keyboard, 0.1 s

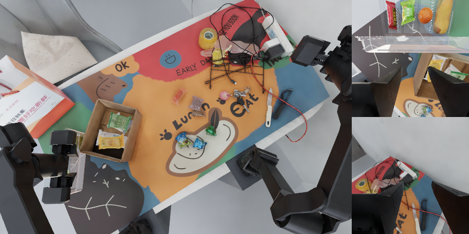R 395 444 275, 29 61 74, 93 0 -37, 49. L -307 597 -14, 1 100 -1, -1 1 100, 45. Camera 751, 0 98 22, 100 0 0

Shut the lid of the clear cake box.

-
